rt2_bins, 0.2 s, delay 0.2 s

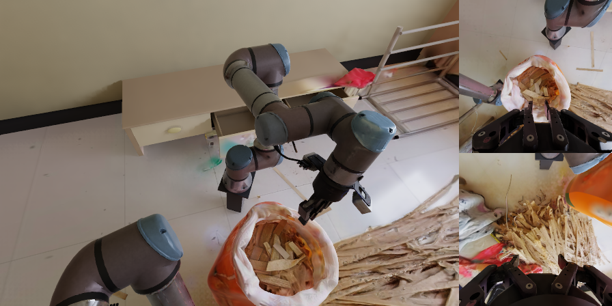R 381 -444 731, 49 1 -87, -3 100 -1, 88. L 276 102 736, -12 -28 -95, 65 70 -29, 29. Camera 139 -183 1349, -18 56 -81, 95 30 0

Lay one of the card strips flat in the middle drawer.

0 128 128 128 128 128 128 0 129 130 130 129 128 127 170
